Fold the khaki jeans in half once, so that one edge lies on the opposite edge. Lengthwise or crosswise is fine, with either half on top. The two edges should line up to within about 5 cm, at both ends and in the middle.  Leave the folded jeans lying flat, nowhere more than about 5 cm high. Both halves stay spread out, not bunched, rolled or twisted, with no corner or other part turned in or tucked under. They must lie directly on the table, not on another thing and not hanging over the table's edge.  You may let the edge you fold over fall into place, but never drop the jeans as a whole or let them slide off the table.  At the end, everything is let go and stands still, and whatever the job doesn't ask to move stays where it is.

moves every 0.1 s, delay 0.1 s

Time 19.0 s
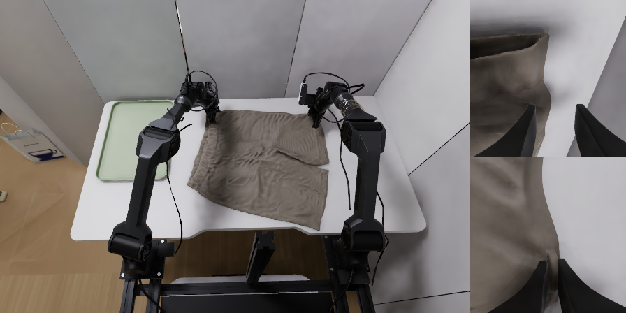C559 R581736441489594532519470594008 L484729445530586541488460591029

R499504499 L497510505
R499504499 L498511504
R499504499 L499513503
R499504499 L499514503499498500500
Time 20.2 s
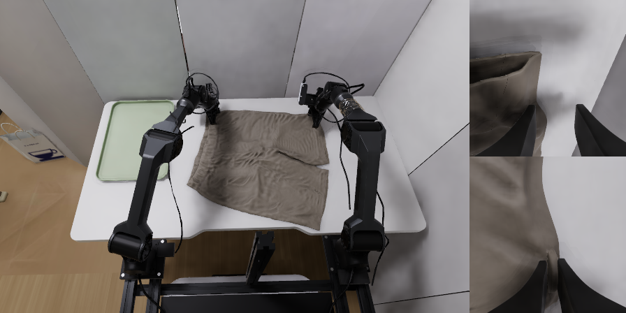C559 R581736441489594532519470594008 L484734448528585544489458590029

R499504499
R499504499 L499511499
R499504499 L499519499
R499504499 L499518499
R499504499 L498519494496500500500
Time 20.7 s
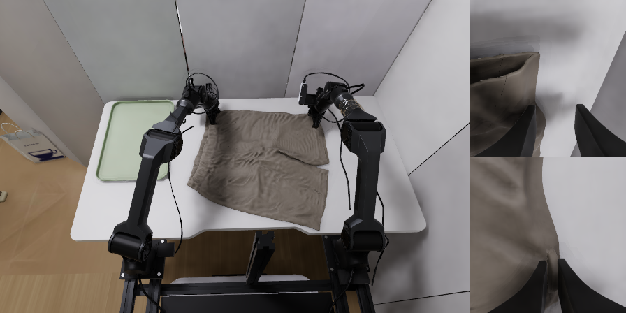C559 R581736441489594532519470594008 L484734448528585545488457589029

R499504499 L496522489493500500500
R499504499 L495522485490500499500
R499504499 L494523482488500499500
R499504499 L494522482489500500500
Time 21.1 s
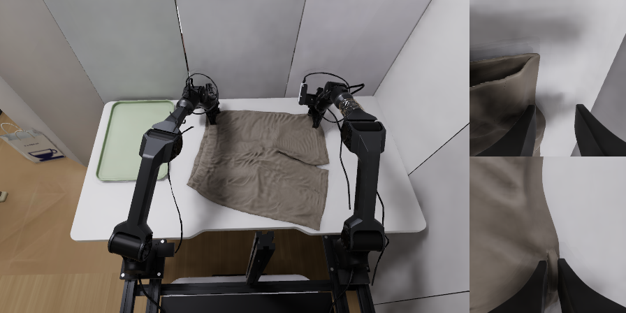C559 R581736441489594532519470594008 L484734448529585545488457589029

R499504499 L494522481488500500493
R499504499 L494522479487500501493
R500504499 L494521478487500500500
R500504499 L494517480488500500491
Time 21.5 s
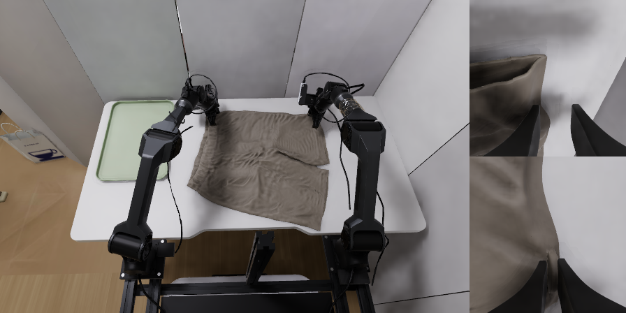C559 R580736441489594532519471594008 L484735447530586542487460591023

R500504500 L495515482490500501492
R500504500 L495514485491500501482
R500504500 L495513487492500501485
R500504500 L495514488493500501492
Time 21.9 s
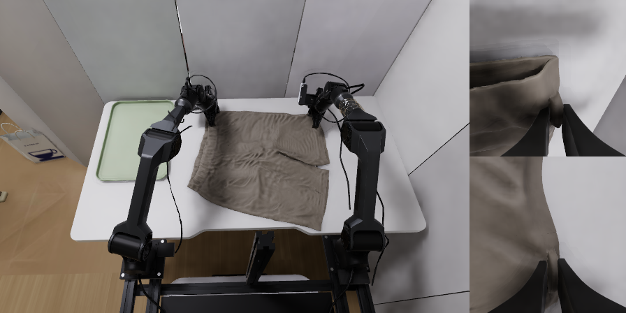C559 R580736441489594531518471594008 L483735445530588538488464593009

R500504500 L495514490494500500492
R501504500 L496514490494500501492
R501504501 L496513490494500501492
R501504501 L496513490494500501492
R501503501 L496513491494500501492
R501503501 L496513491494500501492
R501504501 L496513491494500501492
R501504501 L496512491494500501492
R501503501 L496512491495500501492
R501503501 L496513491495500501492
R501504501 L496513491495500501492
R501504501 L496513491494500501492
R501503501 L496513490494501501492
R501503501 L497512491495501501492
R501503501 L496512492495500501492
R501504501 L496512492495501501492
R501504501 L496512492495501501492
R501504501 L496512492495501501492
R501503501 L496512492495501501492
R501504501 L496512492495501501492
R501504501 L497511492495501501492
R501503501 L497511492495501501492
R501503501 L497512492496501501492
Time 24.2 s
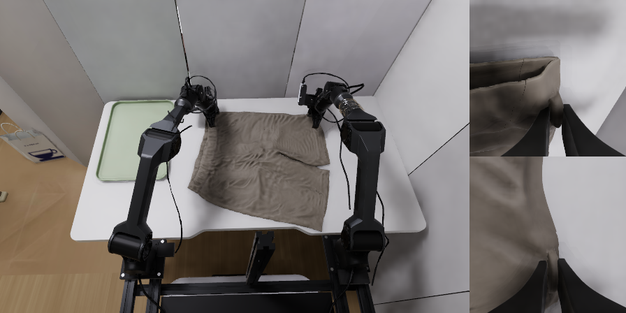C559 R580736441489594531518471594008 L483735444530588536487466593009

R501504501 L497512492496501501492
R501504501 L497512492496501501492
R501503501 L497511493496501501492
R502503501 L497511493496501501492
R501482501504501498492 L497498493499501498492
R501460500507501497492 L497485493503501495492
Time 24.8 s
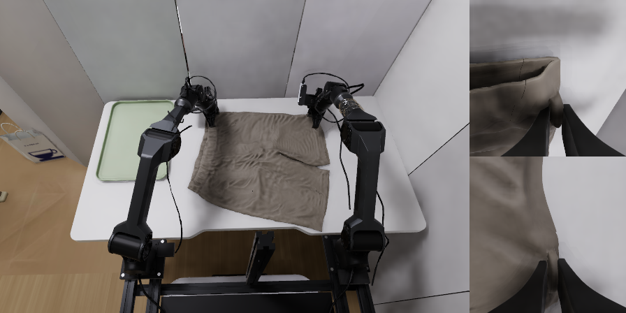C559 R580736440489595531518472594008 L483735443530588536487467593009

R501442502510502496492 L498474494507501492492
R503425508515502495492 L500463500511501490492
R503414511519502494492 L501454506513501488492
R503412510520502494492 L502450507514501488492
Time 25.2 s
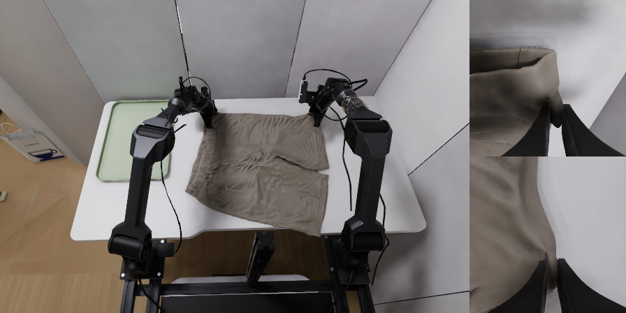C559 R579725436491594532518470594008 L482729440537584539486464592009

R502413507521503494492 L501450506514501488492
R501413504521503495492 L500451505514501488492
R499414499520503495492 L500451503514502488492
R498414495520502495492 L499451502513503487492
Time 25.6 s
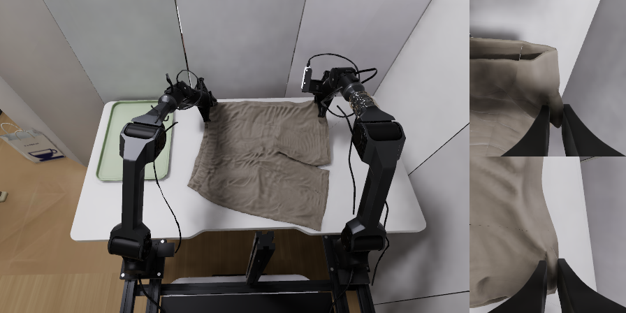C559 R579706434496591542517460590008 L482717441546575547484454588009

R495418486519502496492 L497453497513505488492
R493422479518502497492 L495456491512506488492
R492434475516502497492 L495464486510507490492
R492444474514502498492 L495470483508508491492
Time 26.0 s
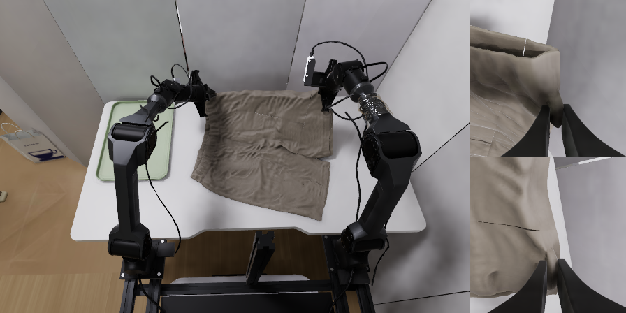C559 R576686427500585552516449584008 L482704440557562554483444581009

R494452475512502498492 L494475483506507493492
R493459473511502499492 L493480480504507494492
R493463471511502499492 L492483477504507495492
R493465471511502499492 L491485476503507496492
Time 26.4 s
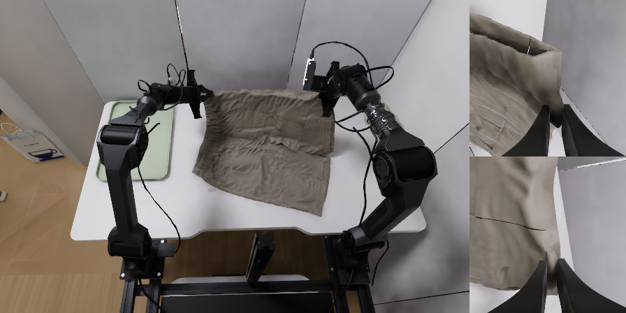C559 R573676413502583556516445582008 L480696433566554552487440579009

R492469470510501499492 L491488474503507497492
R492473469510501500492 L490491473503506497492
R492476470510501500492 L489493473503506498492
R492480470510501500492 L488496472503505498492
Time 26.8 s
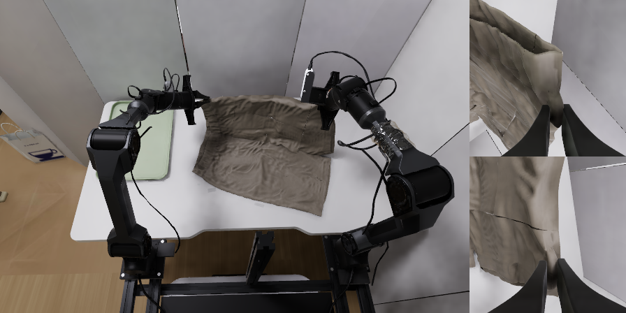C559 R569674399503582556517444581008 L478694423572551547492438578009

R492483469510501500492 L488499471503505499492
R493484470509501500492 L488501471503504499492
R493488470509501500493 L488504471503504499492
R492492470508501501492 L488506472502503499492
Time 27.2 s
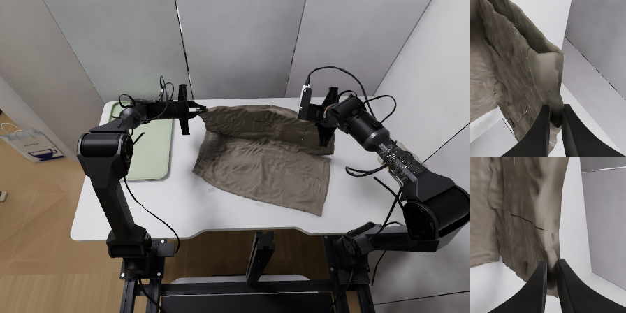C559 R566675385504582558517443580008 L475695412575550543497437578009

R493494471508502501492 L487508473502503500492
R493498472507502502493 L487511473501503501492
R493502473505502502493 L487513474501503501492
R493504474504501503493 L487515475500502501492
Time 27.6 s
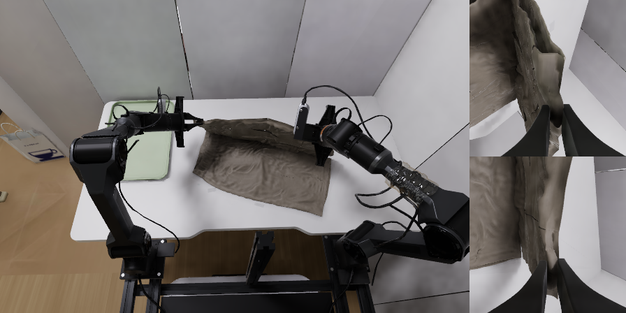C559 R563678374505581558517442580008 L473698403578550539502437577009

R492508476502501503493 L487518477498503502492
R492512477500502504493 L487520478497503503492
R493514478499502504493 L487521479496503503492
R493517480498502505493 L488525480495503504492
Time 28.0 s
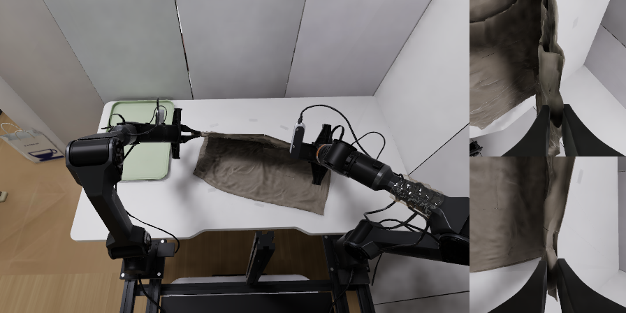C559 R560686361504584554517446582008 L471704393579552533508438578009

R493521481497502506493 L488528482494504505492
R491522483496502507493 L490530483493504505492
R490525484495502508493 L490530486494505506492
R490527485494502508493 L490529489494506507492
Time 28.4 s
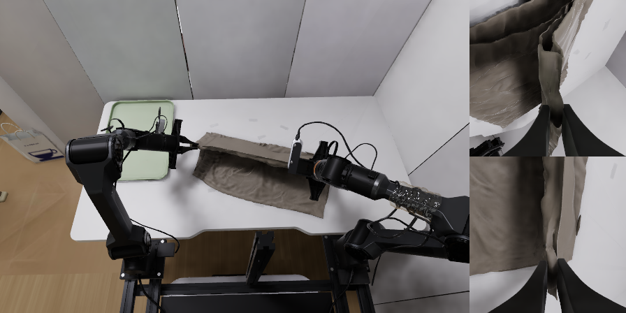C559 R560696353504588547519453586008 L469712386578557524517444581009

R490528487494502508493 L490529491494506507492
R490530487495503507493 L490526494496506509492
R489531487496503507493 L491523497498506509492
R489532487497503506493 L492521499500507510492
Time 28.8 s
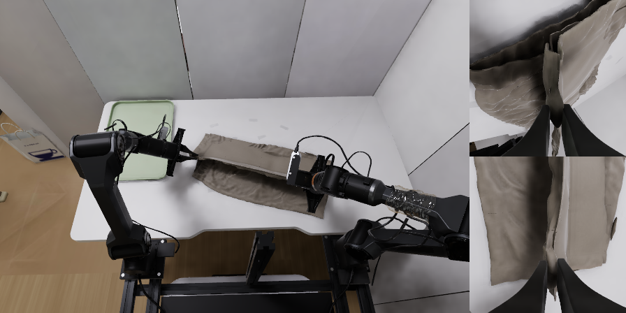C559 R558707346499592539522462590008 L467721381576564513528450582009

R492519493499502505493 L493515501501504507492
R494507500501502504493 L494508504501501504492
R496499505502502503518 L495503505501499502517
R497497506502502502518 L495502506501499502517
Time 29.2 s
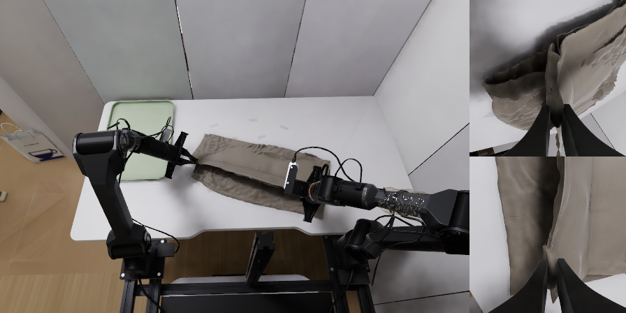C559 R557714342498594535524467591010 L467724379573568508535453581010

R496496507502501502513 L495502506501499502513
R493494509503500504500 L497501505
R491493510504500504500 L497501504
R490493510504500505500 L498501504
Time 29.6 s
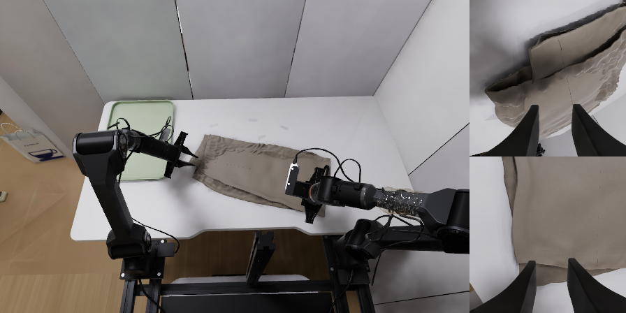C559 R559715341501594533525468591025 L466725380572569508537453580024

R489493509504500505500 L498501504
R490488510505500505520 L496496504500498500521
R492483510505500505520 L494491503500498500521
R494472512507499505525 L489479501500498500526
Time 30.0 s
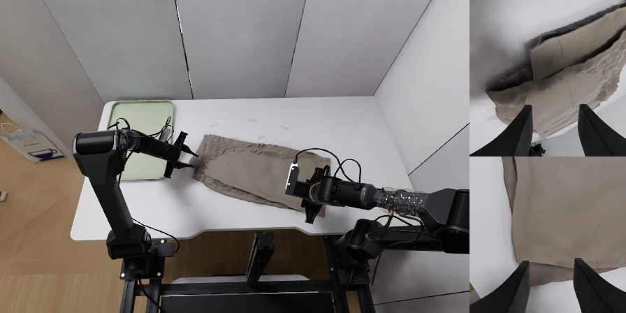C559 R560715341502594533525468591039 L466725379571569508537453580039

R494461514509499506516 L487467499500498500516
R495452515510499507508 L485458497500499499508
R496448514510499507500 L484454496
R494460513508499506500 L488468497
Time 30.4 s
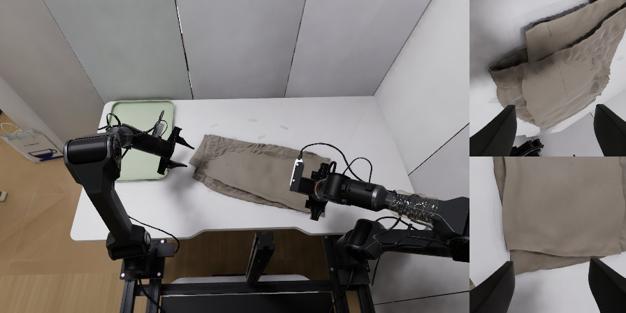C559 R562707342502593537524464590059 L462715379571570509537452580059

R492473511507500506500 L494482498
R490482511506500506500 L498493500
R488484511506500507500 L499496501
R488484512506500508500 L500496501
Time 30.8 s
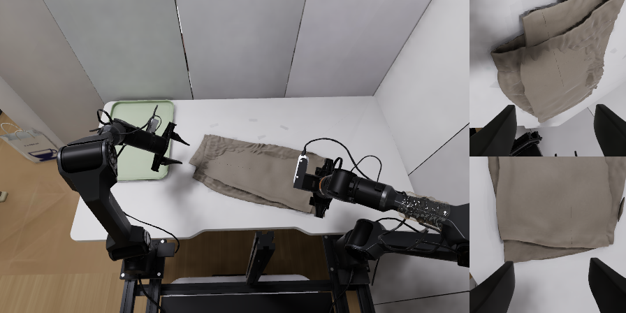C559 R564703342504593538523463590059 L459710378571570509536452580060

R487484512506500508500 L500496502
R487485512506500508500 L500496502
R488485511506500507500 L500496502
R488485511506500507500 L500497502
R488485511506500507500 L500497502
R487485512506499507500 L500497502
R487485512506499507500 L500497502
R487485512506499507500 L500497502
R488485512506500508500 L500497501
R488485511506500507500 L500497501
R488485511506500507500 L500498501
R488485511506500507500 L500498501
R487485512506499507500 L500498501
R487485512506499508500 L500498501
R487485512506499508500 L500498501
R488485511506500507500 L500498501
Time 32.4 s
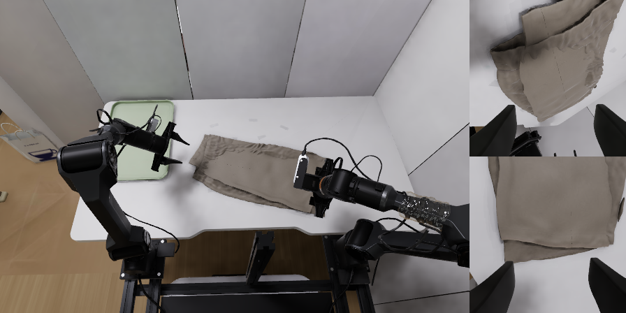C559 R564702342503593537524463590059 L459709378571569509536452580060

R488485512506500507500
R487485512506500507500
R487485512506500507500
R487485512506500507500
R487485512506500507500
R487485512506500507500
R488485512506500507500
